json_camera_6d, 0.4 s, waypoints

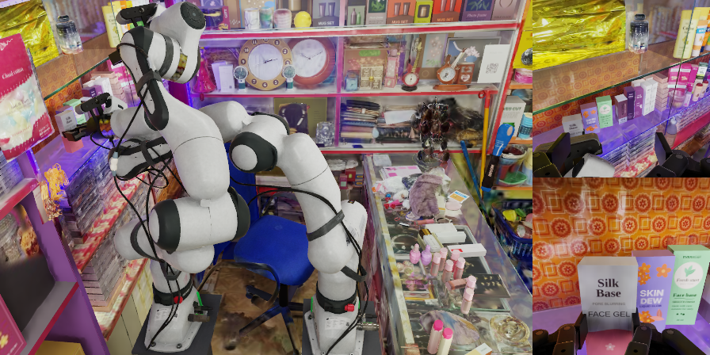R -633 -150 1347, -89 4 46, 38 -49 78, 47. L -407 -346 1205, -69 7 72, 64 -42 64, 89. Camera 1111, -5 -85 -52
{"right": {"position": [-0.633, -0.150, 1.347], "rotation": [-0.258, -0.870, -0.420, 0.380, -0.490, 0.784], "gripper": 0.047}, "left": {"position": [-0.407, -0.346, 1.205], "rotation": [-0.350, -0.904, -0.246, 0.638, -0.422, 0.644], "gripper": 0.089}}

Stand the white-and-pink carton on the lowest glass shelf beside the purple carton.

{"right": {"position": [-0.640, -0.161, 1.345], "rotation": [-0.239, -0.872, -0.428, 0.379, -0.489, 0.785], "gripper": 0.006}, "left": {"position": [-0.407, -0.346, 1.205], "rotation": [-0.350, -0.904, -0.244, 0.639, -0.421, 0.644], "gripper": 0.089}}
